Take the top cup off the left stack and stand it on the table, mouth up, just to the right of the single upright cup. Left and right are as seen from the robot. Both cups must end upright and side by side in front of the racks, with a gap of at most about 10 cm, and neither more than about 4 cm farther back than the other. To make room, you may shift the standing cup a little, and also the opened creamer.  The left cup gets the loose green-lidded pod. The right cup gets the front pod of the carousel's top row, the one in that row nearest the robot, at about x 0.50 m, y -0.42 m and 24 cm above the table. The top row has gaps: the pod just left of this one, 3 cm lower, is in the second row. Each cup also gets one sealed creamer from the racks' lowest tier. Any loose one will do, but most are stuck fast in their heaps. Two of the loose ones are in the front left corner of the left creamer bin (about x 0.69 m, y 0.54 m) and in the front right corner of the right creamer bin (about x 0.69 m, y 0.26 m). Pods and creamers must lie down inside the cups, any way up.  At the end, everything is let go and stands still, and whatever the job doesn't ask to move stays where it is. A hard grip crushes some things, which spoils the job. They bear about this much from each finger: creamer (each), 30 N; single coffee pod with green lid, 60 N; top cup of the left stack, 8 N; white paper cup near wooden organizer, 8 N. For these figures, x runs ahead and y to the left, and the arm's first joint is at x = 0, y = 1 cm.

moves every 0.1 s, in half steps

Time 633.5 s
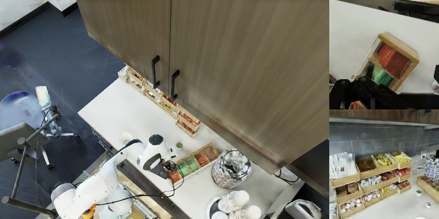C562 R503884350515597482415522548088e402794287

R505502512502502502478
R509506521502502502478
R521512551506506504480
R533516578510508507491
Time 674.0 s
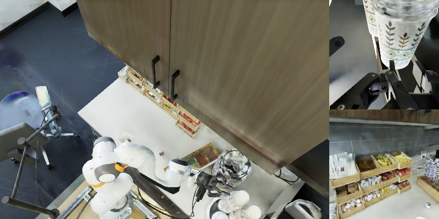C562 R582831311579458455550500587033e433788339

R498496500
R496496498
R496496498
R496496498
R496496500
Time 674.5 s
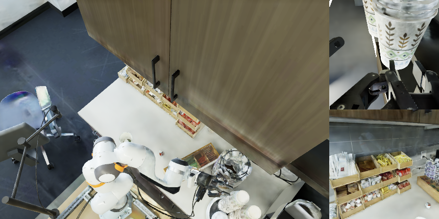C562 R582831311579458455550500587033e433788339

R496496500
R496498498
hold
R498502498
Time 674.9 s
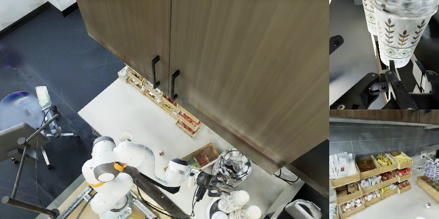C562 R582830312579458455550500587033e433788339

R498504496
R498504496
R498504496
R498502496
hold
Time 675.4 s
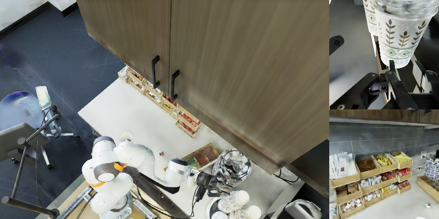C562 R581831311579458455550500587033e432788339

hold
hold
R509494491500500498540
R521490485500500498540
R537484478500500498540
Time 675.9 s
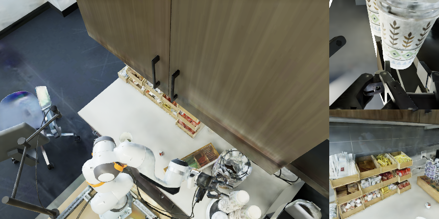C562 R582830309578458454551500586050e433788339

R553478477500498498539e547488443
R562478474502498500529e554486430
R570482472502498500520
R567490478502498502510
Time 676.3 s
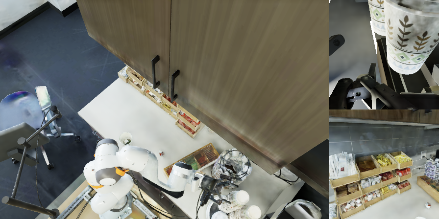C562 R587826305578456455550500587085e436787335

R561496484
R552500491
R544500493
R538500496
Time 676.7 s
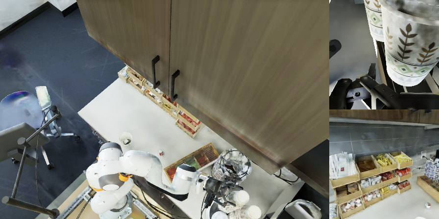C562 R592825302578457455550499587085e440787330

R534500496
R528502498
R524504498
R522504499
